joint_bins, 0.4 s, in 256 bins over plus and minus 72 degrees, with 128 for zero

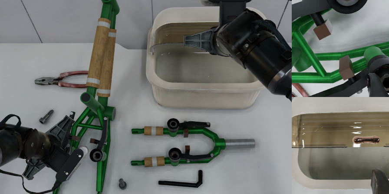R joints 32 106 -102 -29 57 42, 468 -129 319, 64 -1 -76, -2 -100 -1, 12. L joints -10 93 -39 2 20 114, 306 256 108, 34 -6 -94, -76 57 -31, 27. Camera -13 -8 852, 54 6 -84, 3 -100 -5

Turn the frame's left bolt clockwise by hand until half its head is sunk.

128 128 128 128 128 128 31 128 128 128 128 128 128 93
